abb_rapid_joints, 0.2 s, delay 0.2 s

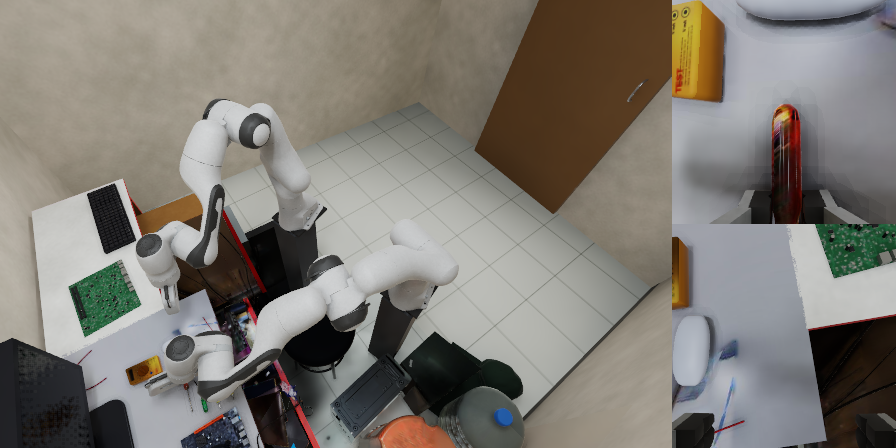R joints -12 12 14 -124 -12 142 86, 581 -290 361, 12 -7 -99, -50 -87 0, 78. L joints -15 68 -23 -55 24 136 119, 741 -90 245, 24 -17 -95, -90 32 -29, 16. Camera 624 441 1429, -46 -36 -81, -62 78 0
T_ROB_R: MoveAbsJ [-12.0,11.9,14.3,-124.3,-11.6,141.9,85.7], vmax, fine, tool0;
T_ROB_R: g_MoveTo 78.0;
T_ROB_L: MoveAbsJ [-15.2,67.6,-22.5,-54.6,24.1,136.0,119.0], vmax, fine, tool0;
T_ROB_L: g_MoveTo 15.8;

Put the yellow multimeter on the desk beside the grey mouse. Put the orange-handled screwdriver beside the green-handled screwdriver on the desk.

T_ROB_L: MoveAbsJ [-15.4,67.6,-22.4,-54.6,23.9,136.0,119.0], vmax, fine, tool0;
T_ROB_L: g_MoveTo 30.9;
